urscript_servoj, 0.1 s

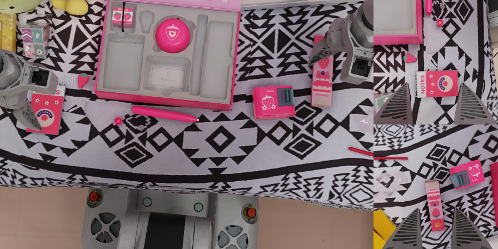R joints 39 -62 -105 -82 -24 60 59, 483 -334 98, -2 2 -100, 13 99 2, 79. L joints -41 88 119 -133 -6 40 -59, 346 306 52, -2 -9 -100, -100 4 2, 118. Base. Camera 130 -47 1084, 18 2 -98, 10 -100 0
servoj([0.6850, -1.0882, -1.8340, -1.4397, -0.4174, 1.0389, 1.0332]) # right
rq_move(86) # right
servoj([-0.7128, 1.5424, 2.0829, -2.3280, -0.1044, 0.7024, -1.0214]) # left
rq_move(4) # left
set_base([0.000, 0.000, 0.0000])

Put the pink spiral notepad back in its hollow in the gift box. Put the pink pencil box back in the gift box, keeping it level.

servoj([0.6270, -1.0608, -1.7876, -1.4086, -0.6331, 1.1057, 0.8790]) # right
rq_move(83) # right
servoj([-0.7234, 1.5245, 2.1152, -2.3878, -0.0509, 0.8336, -1.0147]) # left
rq_move(1) # left
set_base([0.000, 0.000, 0.0006])
